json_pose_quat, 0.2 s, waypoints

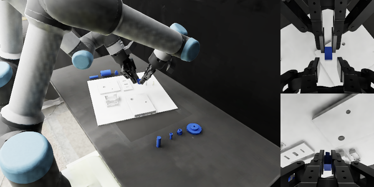R 555 2 119, -33 38 -86, -77 -64 1, 11. L 528 34 122, 32 -38 -87, -77 -64 -1, 27. Camera 19 -702 660, 49 66 -57, 81 -59 0
{"right": {"position": [0.555, 0.002, 0.119], "rotation": [0.108, -0.875, 0.408, 0.238], "gripper": 0.011}, "left": {"position": [0.528, 0.034, 0.122], "rotation": [0.107, 0.875, -0.409, 0.236], "gripper": 0.027}}

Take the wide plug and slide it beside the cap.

{"right": {"gripper": 0.000}, "left": {"position": [0.529, 0.033, 0.122], "gripper": 0.025}}
